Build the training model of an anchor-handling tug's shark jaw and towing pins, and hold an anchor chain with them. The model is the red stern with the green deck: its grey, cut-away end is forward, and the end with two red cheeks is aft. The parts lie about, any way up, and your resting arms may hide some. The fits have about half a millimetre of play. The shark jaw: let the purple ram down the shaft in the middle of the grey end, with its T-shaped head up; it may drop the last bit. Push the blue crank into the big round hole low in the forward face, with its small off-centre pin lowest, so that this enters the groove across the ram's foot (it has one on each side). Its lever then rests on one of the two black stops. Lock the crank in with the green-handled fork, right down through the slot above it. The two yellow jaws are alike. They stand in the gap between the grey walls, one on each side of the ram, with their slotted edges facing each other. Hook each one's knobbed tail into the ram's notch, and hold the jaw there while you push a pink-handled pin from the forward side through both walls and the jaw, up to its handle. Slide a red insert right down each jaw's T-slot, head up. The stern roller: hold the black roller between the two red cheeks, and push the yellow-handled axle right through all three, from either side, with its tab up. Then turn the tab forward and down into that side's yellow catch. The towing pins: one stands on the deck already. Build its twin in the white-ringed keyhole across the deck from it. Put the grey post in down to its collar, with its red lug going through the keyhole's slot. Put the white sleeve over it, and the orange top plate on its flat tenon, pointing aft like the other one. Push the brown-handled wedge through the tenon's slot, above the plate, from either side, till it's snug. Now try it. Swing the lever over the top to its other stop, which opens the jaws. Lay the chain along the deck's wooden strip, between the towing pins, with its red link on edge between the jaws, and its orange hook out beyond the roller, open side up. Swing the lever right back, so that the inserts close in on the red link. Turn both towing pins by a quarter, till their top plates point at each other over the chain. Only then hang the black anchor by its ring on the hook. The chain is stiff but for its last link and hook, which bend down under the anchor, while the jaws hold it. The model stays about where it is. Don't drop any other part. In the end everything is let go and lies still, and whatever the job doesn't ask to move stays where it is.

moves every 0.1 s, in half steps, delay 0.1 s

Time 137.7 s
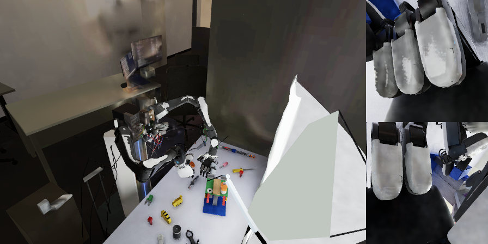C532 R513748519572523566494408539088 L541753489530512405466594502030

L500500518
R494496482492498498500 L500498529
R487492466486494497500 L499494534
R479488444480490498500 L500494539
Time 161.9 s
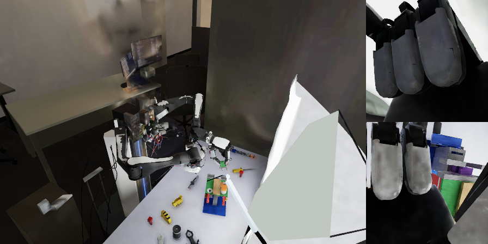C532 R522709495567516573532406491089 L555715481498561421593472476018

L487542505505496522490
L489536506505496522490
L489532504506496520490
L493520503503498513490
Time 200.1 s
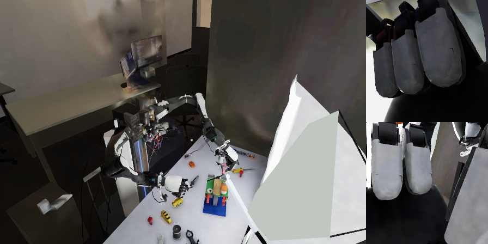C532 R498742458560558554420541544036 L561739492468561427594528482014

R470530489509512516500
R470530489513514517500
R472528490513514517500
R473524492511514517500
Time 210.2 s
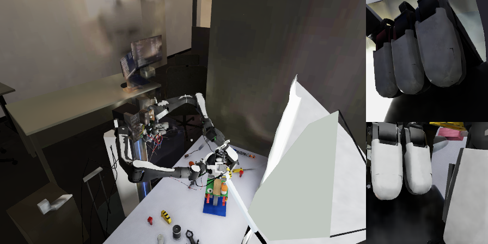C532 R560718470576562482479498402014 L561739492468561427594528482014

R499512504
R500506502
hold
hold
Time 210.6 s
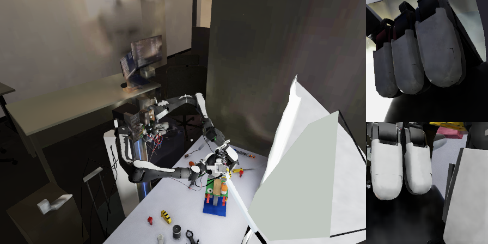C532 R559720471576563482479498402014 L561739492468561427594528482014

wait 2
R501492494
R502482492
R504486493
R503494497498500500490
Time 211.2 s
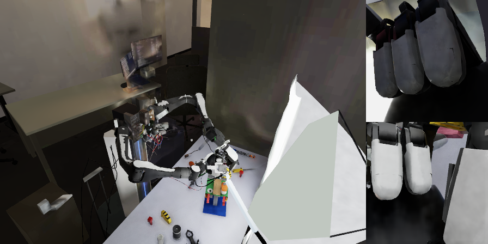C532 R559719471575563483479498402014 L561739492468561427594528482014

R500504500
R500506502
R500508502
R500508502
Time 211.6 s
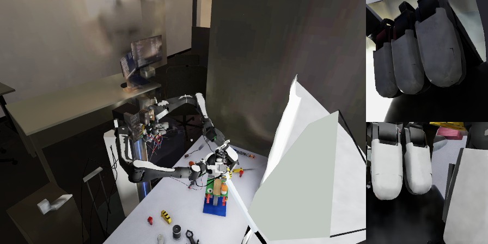C532 R560719471575563482479497402014 L561739492468561427594528482014

R500506502
hold
hold
hold
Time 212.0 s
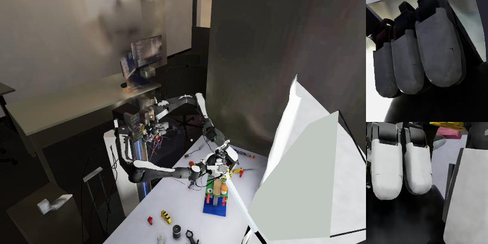C532 R559720471575563482479497402014 L561739492468561427594528482014

R500502498
R500506498
R500508500
R500510502
R500508502
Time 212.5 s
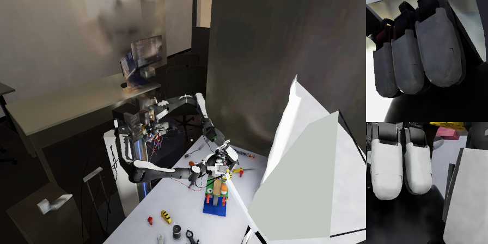C532 R560721470575563482479497402014 L561739492468561427594528482014

R500508500
R500508502
R500508502
R500510502
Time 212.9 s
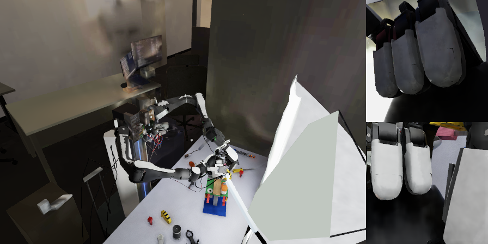C532 R560722470576563481478497402014 L561739492468561427594528482014

R500510502
R500506502
hold
hold
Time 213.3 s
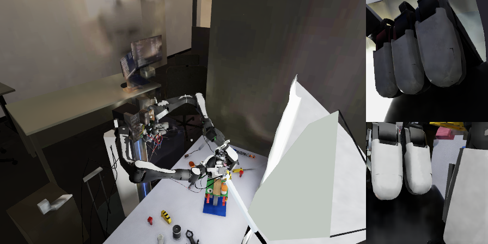C532 R560723470575563481478497402014 L561739492468561427594528482014

hold
R500508502
R498516502
R498522502
R498522500
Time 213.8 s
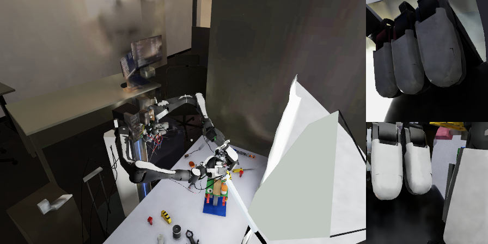C532 R560725470576563481478497402014 L561739492468561427594528482014

R498520500
R498518500
R496514499
R494508499
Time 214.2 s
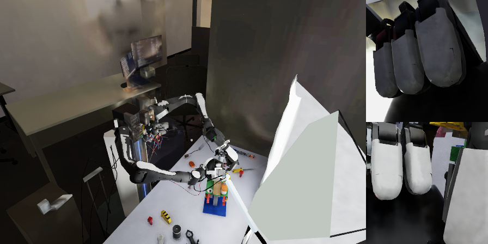C532 R559728470576563482479497402014 L561739492468561427594528482014

R492504498
R492502500
R490502500
R490500500
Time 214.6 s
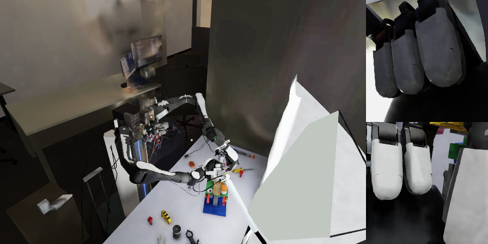C532 R559729470575563482479497402014 L561739492468561427594528482014

R488500499
R490500500
R492500500
R496500499
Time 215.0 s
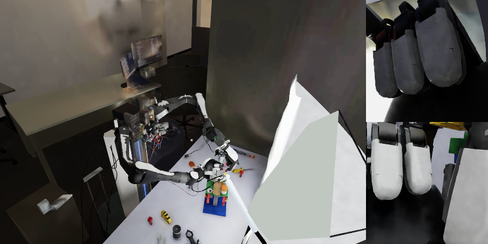C532 R557729471575563482479497402014 L561739492468561427594528482014

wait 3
L499500496
L497500493
L496498489
L498498489
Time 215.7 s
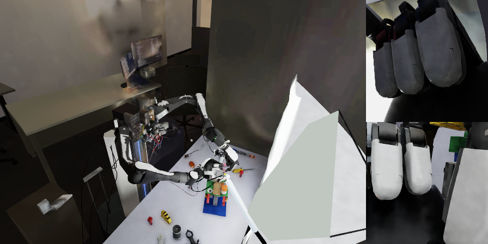C532 R556729471575563482479497402014 L561739491468561427594528482014

L496500489
L496500489
L498500491
L499498494
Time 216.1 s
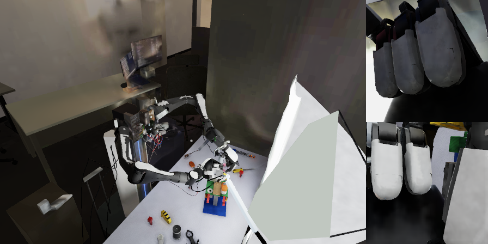C532 R556729471575563482479497402014 L561739490468561428594528482014

L499500494
L499500494
L499498494
L499500494
L497500495
L497498495
L499498496
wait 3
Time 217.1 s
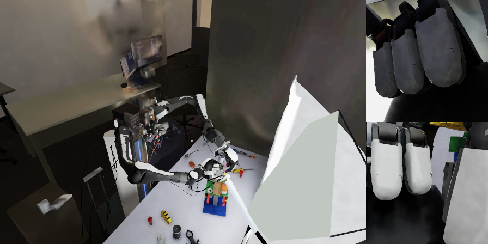C532 R557729471576563482479497402014 L561739490468561428594528482014

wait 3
L499500496
L497500493
L497500493
L499500496
hold
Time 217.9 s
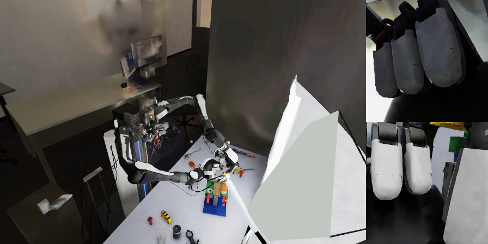C532 R557729471576563482479497402014 L561739488468561428594528482014

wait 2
L499500504
L501500504
L503500505
L503500505
hold
R500500500500500498522
R500498500500500498522
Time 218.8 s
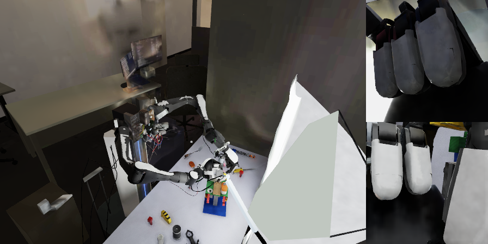C532 R557729471576563482479497402015 L561739487468561428594528481014

R500500500500500500516
R500500502500500500511
R500500502500500500507
R500500502500500500506
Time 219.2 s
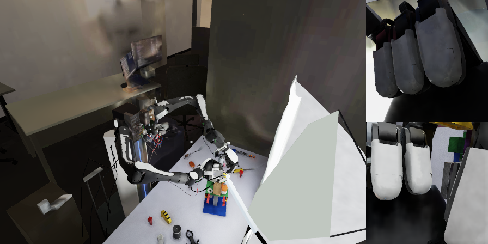C532 R556729470576562482479497402026 L561739487468561428594528481014

R502500502500500500505
R502500502500500500505
R500490502500500500505
R498482502500500498505
R493472505
R491466504
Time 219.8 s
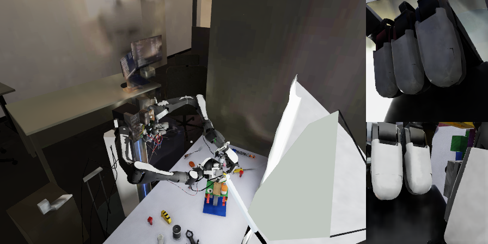C532 R556728471576563482478498402027 L561739487468561427594528481014

R489460504
R489462504
R491468502
R496482499
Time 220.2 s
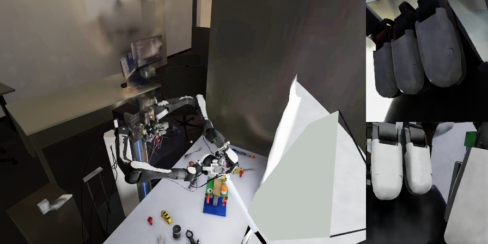C532 R554721472576563482479498402027 L561739487468561427594528481014

R500492498
L499500494
L497500487
L496498483
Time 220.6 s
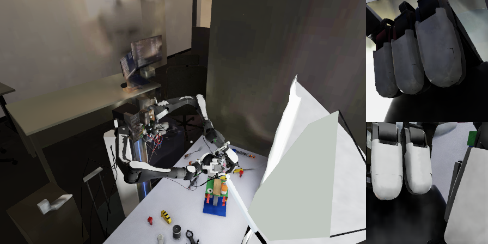C532 R554720472576562482479498402027 L561739487468561428594528482014

L496498481
L496500483
L496500483
L497500485
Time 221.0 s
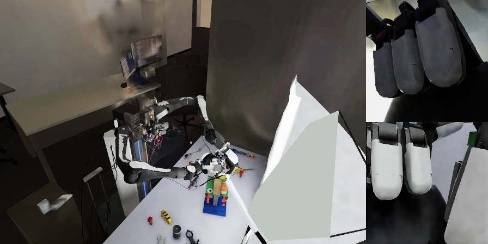C532 R554720472576562482479498402027 L560739485468561428594528482014

L495500485
L496500489
L498500491
L497500493
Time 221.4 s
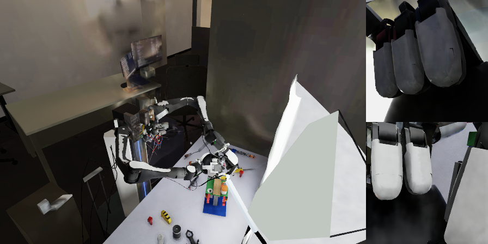C532 R554720472576562482479498402027 L560739484468561428594528482014

L497500493
L497500493
L497500493
L497500493
L497500493
L497500493
L497500493
L497500493
L497500493
L497500493
L498500500
L497502505
L497502505498502502523
L499500504500500500523
L501500504500500500516
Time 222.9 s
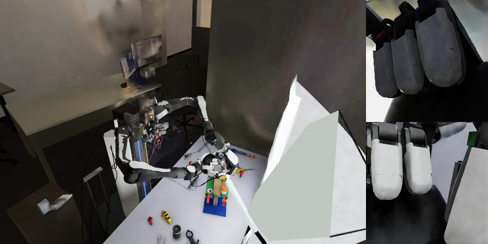C532 R554720472576562482479498402027 L560739484468561427594528482015

L501502504500500500510
L501502504500500500507
L499502504500500500506
L499502504502500500505
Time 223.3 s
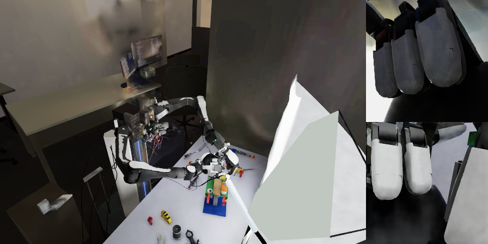C532 R554720472576562482479498402027 L560739484468560427594528482027

L498502502502500500505
L503494503500500500505
L509486506
L517480514
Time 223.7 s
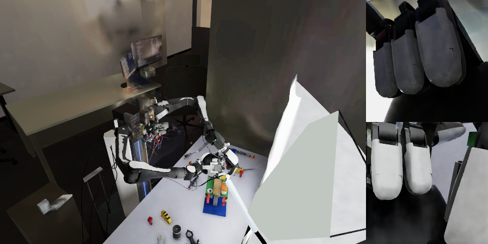C532 R554720472576562482479498402027 L560739484468561427594528481028

L524476520
L529474525
L531472527
L524480520
